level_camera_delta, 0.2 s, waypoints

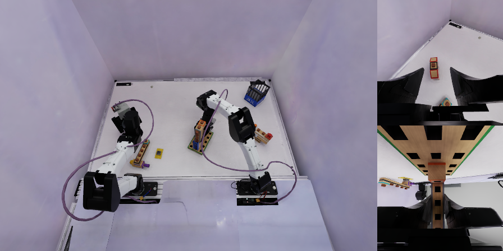R 42 869 430, -27 79 -55, 88 -3 -47, 31. L -355 786 507, -58 29 76, 80 3 60, 71. Camera 953, -2 86 51, 100 2 0

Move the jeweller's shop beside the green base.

R494509496502497500469 L489521494503493500501
